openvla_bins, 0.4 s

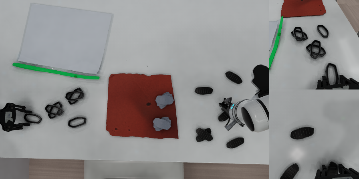R 286 69 794, 15 9 99, 68 71 -17, 32. L -364 95 881, 67 13 73, -11 99 -8, 36. Camera 843, -14 -9 -99

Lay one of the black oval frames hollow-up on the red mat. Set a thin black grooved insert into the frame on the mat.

128 128 128 129 127 130 68 128 128 127 129 129 127 86
